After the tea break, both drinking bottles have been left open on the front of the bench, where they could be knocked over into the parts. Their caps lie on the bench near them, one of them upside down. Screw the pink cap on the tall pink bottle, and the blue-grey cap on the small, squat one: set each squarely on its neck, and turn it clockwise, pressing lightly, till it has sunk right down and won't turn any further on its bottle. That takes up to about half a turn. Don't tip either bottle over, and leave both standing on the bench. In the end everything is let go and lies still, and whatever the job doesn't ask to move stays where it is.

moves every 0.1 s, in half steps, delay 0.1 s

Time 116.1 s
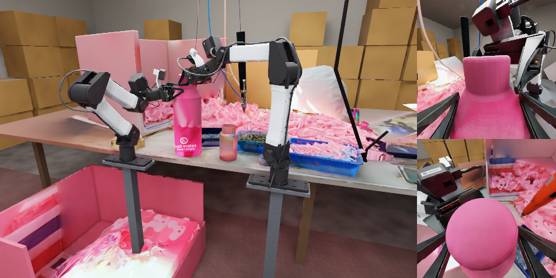C519 R476532528427546550558503581093 L473537528598481503503502400096

R493466499507498510495 L501510502495502503500
R496474500506498508495 L501510502495502504500
R499482498504500505495 L501510502495502504500
R501488497502500504495 L501510502495502503500
R503492496501500502495 L501510502495502503500
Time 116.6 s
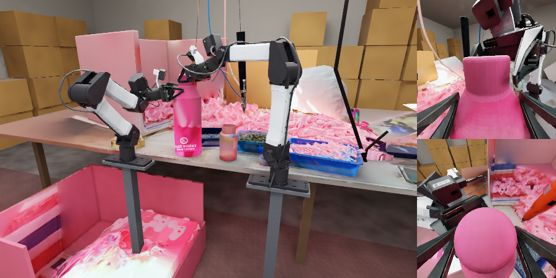C519 R475529528425542551557503582085 L473537528598481503503502400096

R502494499500500500495 L501510502495502504500
R502498499500500500495 L501510502495502504500
R502502499499500498495 L501510502495502503500
R502508499499500498495 L501510502495502503500
R502508499499500498495 L501510502495502504500
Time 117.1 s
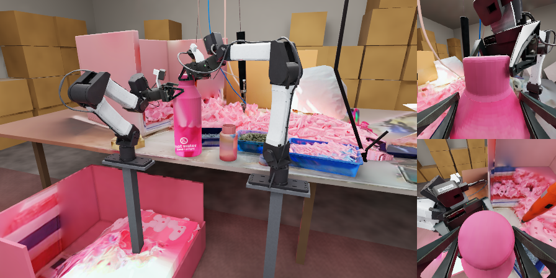C519 R475527528424541551557503582076 L473537528598481503503502400096

R502508499499500498495 L501510502495502504500
R500508500497502499495 L501510502495502503500
R500508500497502499495 L501510502495502503500
R500508500499500498495 L501510502495502504500
R503508501499500498495 L501510502495502504500
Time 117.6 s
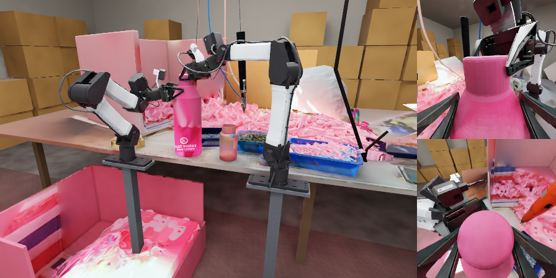C519 R475527528424541551557503582071 L473537528598481503503502400096

R502508499499500498495 L501510502495502503500
R500508500497500499509 L501510502495502503500
R500508500 L501510502495502504500
R500508500 L501510502495502504500
R500508500 L501510502495502503500
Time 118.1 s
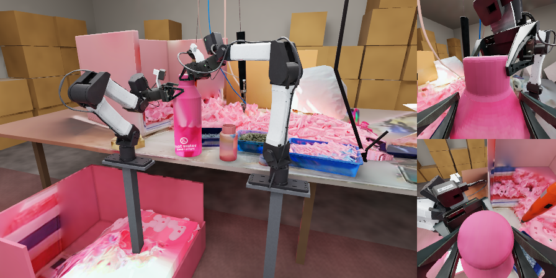C519 R475527528424540551557503582071 L473537528598481503503502400096

R500508500 L501510502495502504500
R500508500 L501510502495502504500
R500508500 L501510502495502503500
R500508500 L501510502495502503500
R500508500 L501510502495502504500
R500506500 L501510502495502504500
R500508500 L501510502495502503500
R500506500 L501510502495502503500
R500506500 L501510502495502504500
R505506506499514498500 L501510502495502504500
R511506514499526498500 L501510502495502503500
R515508517499538498500 L501510502495502503500
R520512519499548498500 L501510502495502504500
R522512518498554496500 L501510502495502504500
R525512519498558496500 L501510502495502504500
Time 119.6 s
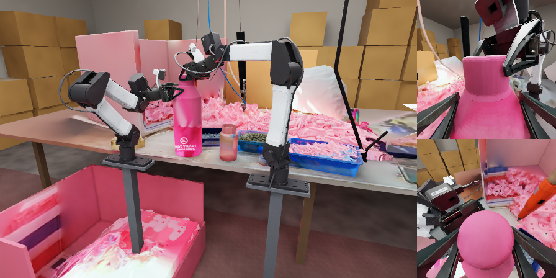C519 R475527529433540562569504572071 L473537528598481503503502400096

R526514516497560495500 L501510502495502503500
R528514515497560495500 L501510502495502503500
R524514513497558495500 L501510502495502503500
R523514511497554495500 L501510502495502503500
R517514507496542493500 L501510502495502503500
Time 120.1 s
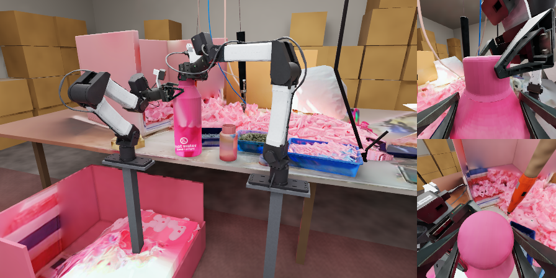C519 R475527529453539579587504550071 L473537528598481503503502400096

R510512506496530493500 L501510502495502503500
R504512503495520494500 L501510502495502503500
R504512503496514493500 L501510502495502503500
R504512503497510495500 L501510502495502503500
R504512503497508495500 L501510502495502504500
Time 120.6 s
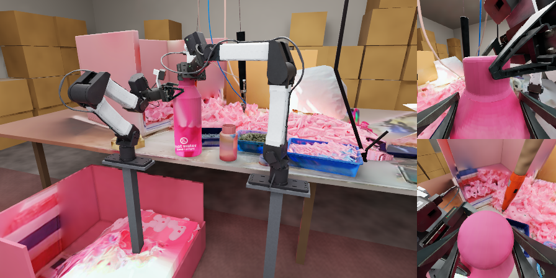C519 R475527529461539583591504541071 L473537528598481503503502400096

R504512503497508495500 L501510502495502503500
R504512503497506495500 L501510502495502503500
R504512503497506495500 L501510502495502503500
R504512503497506495500 L501510502495502504500
R504512503497504495500 L501510502495502503500
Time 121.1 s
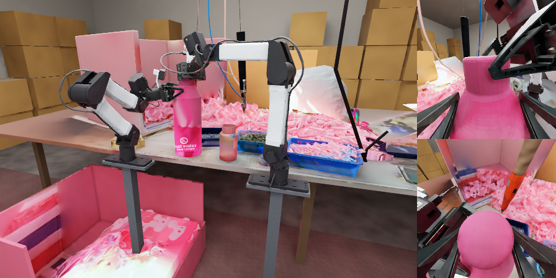C519 R476527529462540584592503540071 L473537528598481503503502400096

R503512501497502495500 L501510502495502503500
R503512501 L501510502495502504500
R501512502 L501510502495502503500
R501510502 L501510502495502503500
R500510500 L501510502495502503500
R499510498 L501510502495502504500
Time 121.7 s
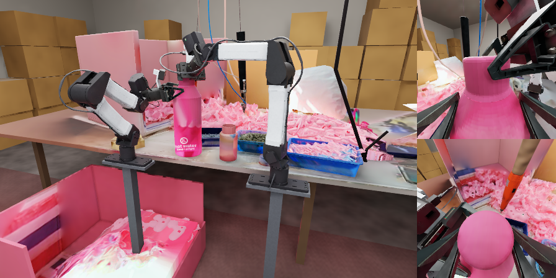C519 R476527529463540584592503539071 L473537528598481503503502400096

R497508499 L501510502495502504500
R497508499 L501510502495502503500
R500508500 L501510502495502503500
R499508498 L501510502495502504500
R499508498 L501510502495502504500
R499508498 L501510502495502503500
R497508499 L501510502495502503500
R499508498 L501510502495502504500
R500508500 L501510502495502504500
R500508500 L501510502495502504500
R512510501499516498500 L501510502495502503500
R524514504496532497500 L501510502495502503500
R531514505498548496500 L501510502495502504500
R538516504497558495500 L500510500495502504500
R538518499496562493500 L501510502495502503500
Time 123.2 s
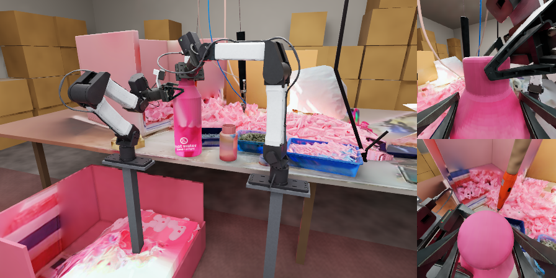C519 R476527529476539589597503525071 L473537528598481503503502400096

R538518497496562493500 L501510502495502503500
R535518494496558493500 L501510502495502504500
R534514492497552495500 L501510502495502504500
R530486497504546503500 L501510502495502503500
R522468496508538507500 L501510502495502503500
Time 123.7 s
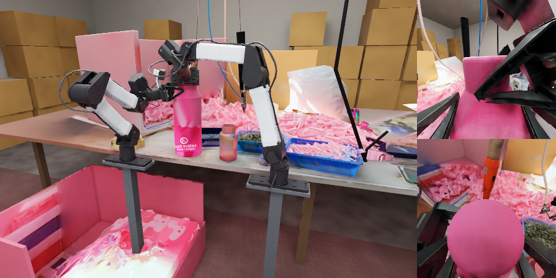C519 R476533529507545589600496494070 L473537528598481503503502400096

R517466498511526508500 L501510502495502503500
R512464501512518510500 L501510502495502503500
R504462505514512511500 L501512502495502503500
R504462505514510511500 L501510502495502503500
R504462505514508511500 L501510502495502503500
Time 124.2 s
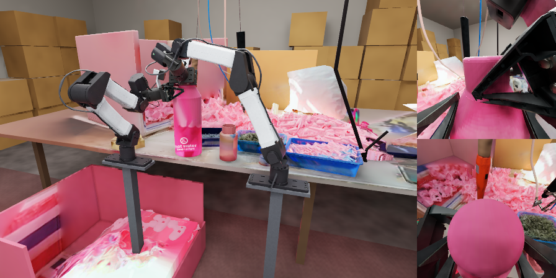C519 R477533529515546588599497485070 L473537528598481503503502400095

R503462505514506511500 L500510500495502504500
R503462505513506509500 L500510500495502504500
R503462505513506509500 L501510502495502503500
R503462505513506509500 L500510500495502503500
R503462505514504511500 L500510500495502504500
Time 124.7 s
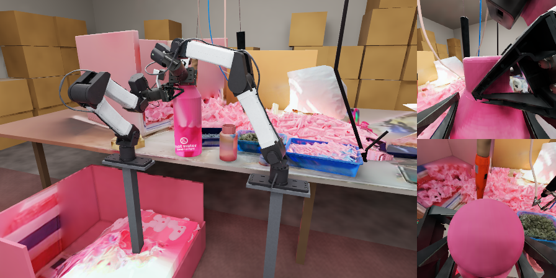C519 R477533529516546587599497484070 L473537528598481503503502400095

R504462505513504509500 L500510500495502503500
R504464505513504509500 L501510502495502503500
R504466505513504509500 L500510500495502503500
R504466505513504509500 L500510500495502504500
R504466505513504509500 L500510500495502504500
R504468505512504507500 L500510500495502503500
R504468503511504508500 L500510500495502503500
R504468503511502508500 L500510500495502504500
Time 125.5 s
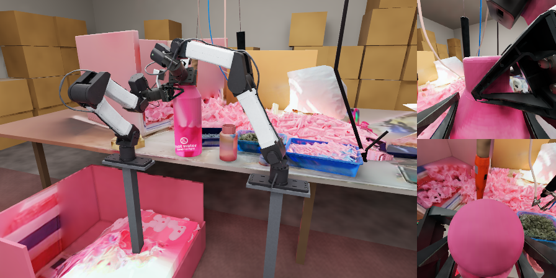C519 R477533529516545588599497483070 L473537528598481503503502400095

R504470503511502508500 L500510500495502504500
R504470503510502506500 L500510500495502504500
R504472500508502507500 L500510500495504504500
R504474498505500506500 L501510497495504504500
R504476498505500506500 L501510497495504504500
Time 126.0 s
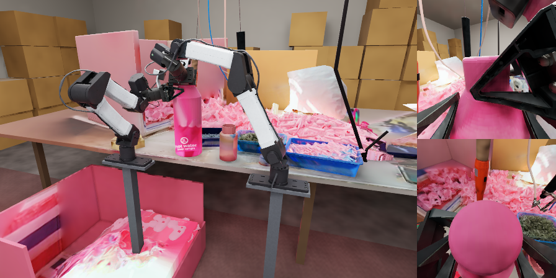C519 R476532530517543589598498482070 L473537528598481504504502400095

R505478497503500505500 L501510497495504504500
R505480497503500505500 L501510497495504504500
R505480497503500505500 L501510497495504504500
R505482497 L501510497495504504500
R505484497 L501510497495504504500
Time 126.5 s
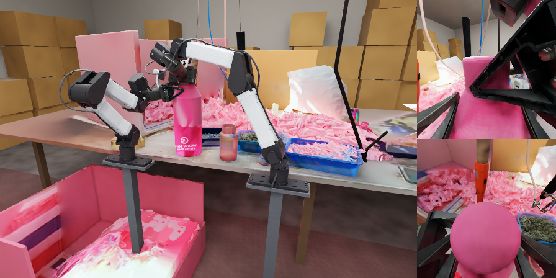C519 R476531530517542589598499482070 L473537528598481504504502400095

R503488496 L501510497495504504500
R501516497492498497500 L501512497495504503500
R500526500491498495500 L501512497495504503500
R500526500491498495500 L501510497495504503500
R500526500491498495500 L501510497495504503500
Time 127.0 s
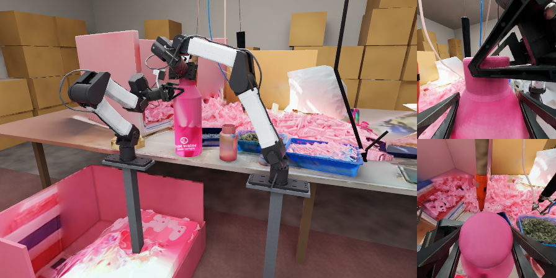C519 R477525530515538591598504482071 L473537528598481504504502400094

R499528498490498494500 L501510497495504503500
R498528496490498494500 L501510497495504503500
R498528496490498494500 L501510497495504503500
R496526497490498494518 L501510497495504503500
R496526497490498494518 L501510497495504503500
R494528496490496494510 L501510497495504503500
R487538500489494492500 L501510497495504503500
R483542502489494492500 L501510497495504503500
